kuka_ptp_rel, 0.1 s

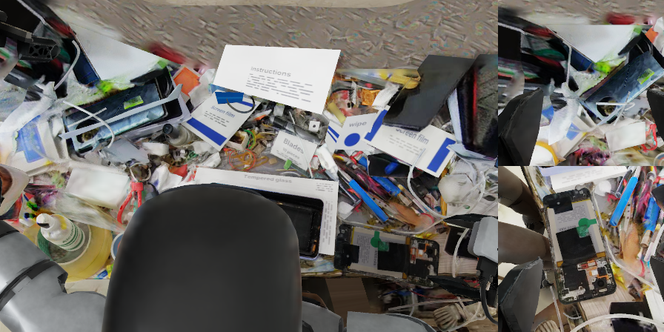R joints 24 -54 -32 6 24 -13 91, 140 -282 85, 28 69 -67, 93 -36 3, 80. L joints -98 70 -51 34 -6 77 -80, 365 281 235, 49 -22 -85, -36 -93 3, 80. Camera 9 -14 758, 35 1 -94, 3 -100 0

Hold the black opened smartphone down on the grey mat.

R: PTP_REL {A1 -1.24, A2 -0.61, A3 2.52, A4 2.23, A5 0.26, A6 -2.94, A7 0.13}
